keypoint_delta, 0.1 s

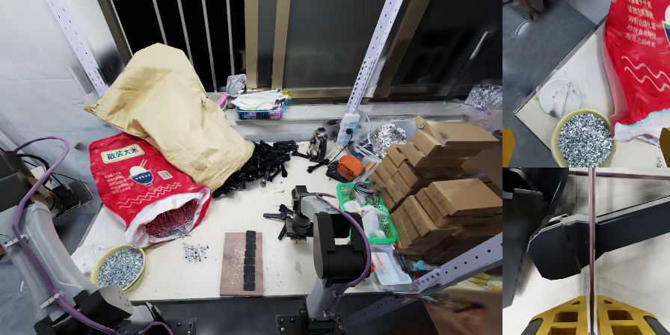R 173 799 383, 0 100 -1, 99 0 -14, 2. L -502 472 313, -42 79 45, 72 0 69, 93. Camera 827, -1 72 69, 100 1 0

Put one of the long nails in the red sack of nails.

R500487500505501500496501501
